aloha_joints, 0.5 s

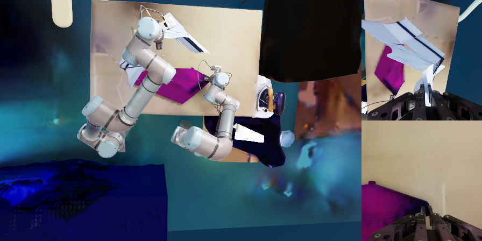R joints 62 -79 126 -138 -90 160, 459 -399 290, 0 0 -100, -12 -99 0, 10. L joints 54 -54 22 -68 -95 50, 655 -26 737, 9 -18 -98, 99 10 7, 9. Camera 419 1 1956, -15 -11 -98, 2 -99 11
[0.949, -0.946, 0.392, -1.190, -1.660, 0.866, 0.10, 1.082, -1.370, 2.203, -2.411, -1.573, 2.785, 0.11]

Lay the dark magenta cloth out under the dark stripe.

[0.949, -0.946, 0.392, -1.190, -1.660, 0.866, 0.00, 1.088, -1.374, 2.208, -2.411, -1.573, 2.791, 0.00]
